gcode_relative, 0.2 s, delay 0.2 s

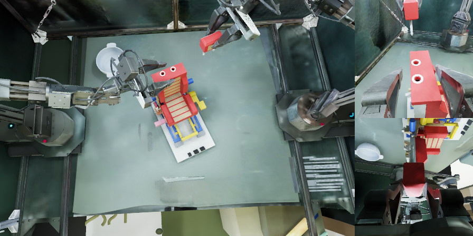R 153 -91 320, -29 65 -70, -92 -39 2, 28. L 96 37 256, 37 -91 -20, -93 -38 -1, 51. Camera -204 20 861, 26 -1 -97, -6 -100 -1

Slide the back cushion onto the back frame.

T1 G91 G1 X0.0 Y0.0 Z0.0 A0.0 B0.0 C0.0 S0.0
T2 G91 G1 X0.0 Y-0.2 Z-0.2 A0.2 B-0.4 C0.1 S52.4
